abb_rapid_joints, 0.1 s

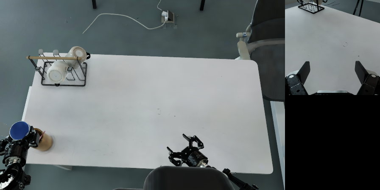R joints -2 -28 40 107 29 -11 10, 300 -79 126, 66 56 -50, 65 -76 0, 87. L joints 59 65 -102 -104 -90 -13 -9, 298 548 228, 83 24 -50, -28 96 0, 77. Camera 72 55 1209, 38 2 -93, 4 -100 0
T_ROB_R: MoveAbsJ [-1.9,-27.8,39.5,106.5,29.2,-10.9,10.0], vmax, fine, tool0;
T_ROB_R: g_MoveTo 87.1;
T_ROB_L: MoveAbsJ [58.8,65.3,-101.7,-103.9,-89.7,-13.4,-9.0], vmax, fine, tool0;
T_ROB_L: g_MoveTo 77.1;

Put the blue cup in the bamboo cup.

T_ROB_R: g_MoveTo 88.0;
T_ROB_L: MoveAbsJ [58.4,65.3,-101.5,-103.8,-89.7,-13.5,-9.0], vmax, fine, tool0;
T_ROB_L: g_MoveTo 36.9;
